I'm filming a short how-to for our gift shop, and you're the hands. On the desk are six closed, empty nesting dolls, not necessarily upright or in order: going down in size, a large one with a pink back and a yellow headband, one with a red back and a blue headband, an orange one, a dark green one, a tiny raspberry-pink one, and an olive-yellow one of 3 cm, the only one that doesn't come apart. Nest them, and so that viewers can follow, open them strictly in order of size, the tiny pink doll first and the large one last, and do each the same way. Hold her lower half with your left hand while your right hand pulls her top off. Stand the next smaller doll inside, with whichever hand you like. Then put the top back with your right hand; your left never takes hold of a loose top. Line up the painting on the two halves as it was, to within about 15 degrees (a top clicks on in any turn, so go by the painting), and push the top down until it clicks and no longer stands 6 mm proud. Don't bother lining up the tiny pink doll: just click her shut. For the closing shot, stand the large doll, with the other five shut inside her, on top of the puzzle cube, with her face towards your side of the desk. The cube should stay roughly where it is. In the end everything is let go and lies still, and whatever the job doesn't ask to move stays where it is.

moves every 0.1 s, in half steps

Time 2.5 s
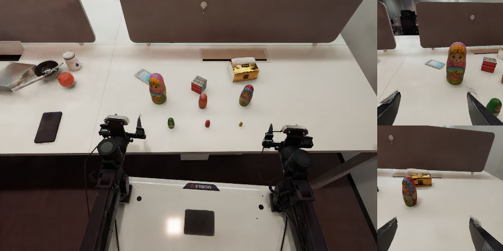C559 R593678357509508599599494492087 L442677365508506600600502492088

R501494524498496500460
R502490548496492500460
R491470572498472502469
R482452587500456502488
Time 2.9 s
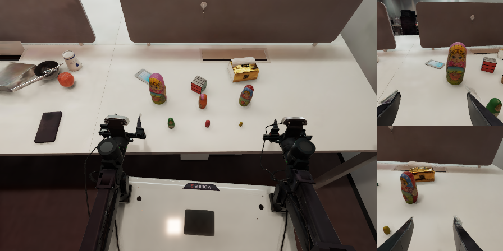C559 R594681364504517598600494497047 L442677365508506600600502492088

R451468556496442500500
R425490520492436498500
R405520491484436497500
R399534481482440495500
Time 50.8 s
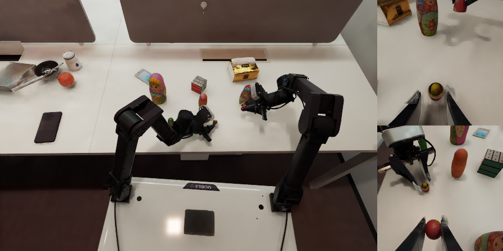C559 R558692387415552505506501600017 L529710380579538548552499415034

R379482490502508510490 L446448469
R385496489502508508490 L457460474
R389508489502506506490 L469482479
R408516494502506506490 L483494489
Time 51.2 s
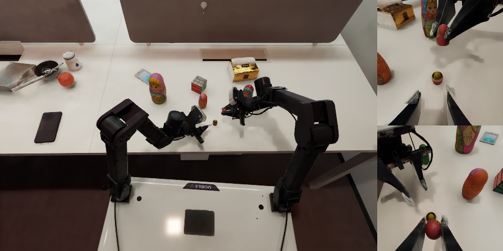C559 R537695383415552507509501600017 L521705375580536548552499415034

R426520498504506506490 L496494496
R456518502504504506490 L500494500
R474512505504502506490 L500494500
R488502505502500506490 L500494500
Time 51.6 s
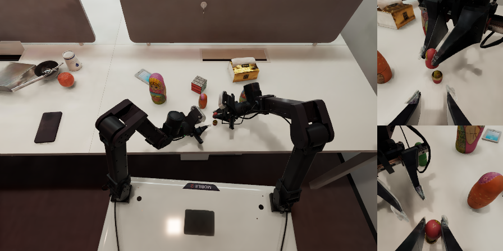C559 R530701383416553511513500599017 L521705375580536548552499415034

R492496500502498506490 L500494500
R492490500502498508490 L500494500
R492488500502498508490 L500494500
R492488498502496506490 L500494500
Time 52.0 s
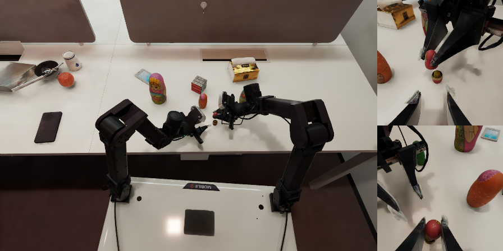C559 R530701383416553512514500599017 L521705375580536548552499415034

R492488498502496506490 L500494500
R494488498502496506490
R494488500502496506490
R492488498502496506490
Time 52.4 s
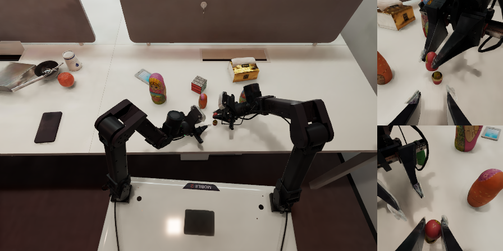C559 R530701383416553511514501599017 L521704375580536548552500414034

R492488498502496508490
R492488500502496508490
R492488500502496508490
R492488498502496508490
R492486498502496508490
R490486498504496508490
R492488496502496508490
R492490496502496508490
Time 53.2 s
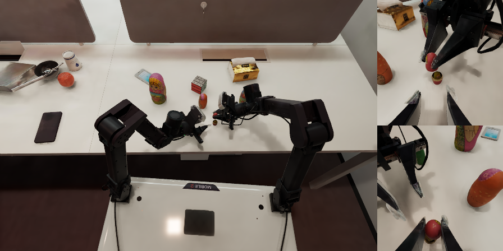C559 R530702383416553511514500599017 L521704375580536548552500414034

R494492494500496510490
R494494492501496512490
R494494492499496512490
R496494492499494512490
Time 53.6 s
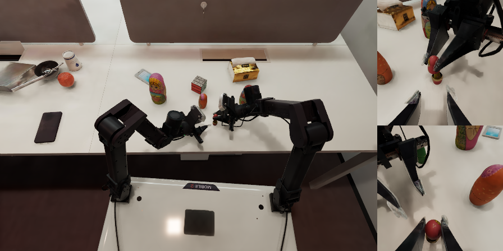C559 R531703382415552511514502599017 L521704375580536548552500414034

R496494494501494512490
R496494492501494512490
R494490494501496512490
R492486494503496512490
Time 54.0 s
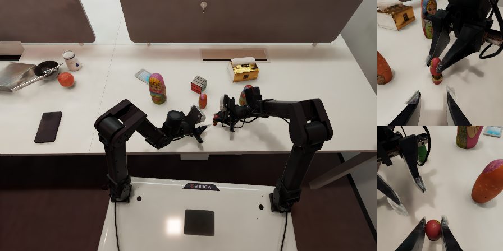C559 R531704382415551510514503599017 L521704375580536548552500414034

R492486496503494512490
R492484496502494510490
R492484498502496510490
R492484498502496508490
